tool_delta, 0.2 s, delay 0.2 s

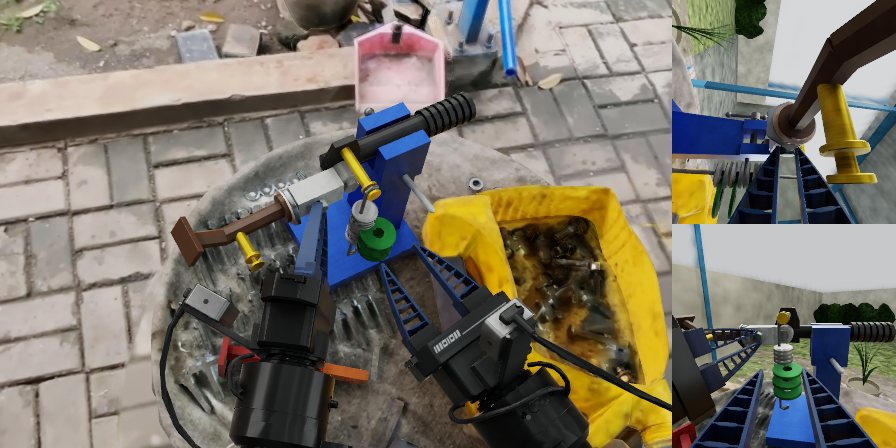R 120 685 349, -60 -11 79, 80 -1 60, 38. L 33 666 389, 12 -17 98, -24 -96 -13, 14. Camera 849, 6 87 50, 100 -7 0

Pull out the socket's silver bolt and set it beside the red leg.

R500501499500500500501 L478499473500499500490
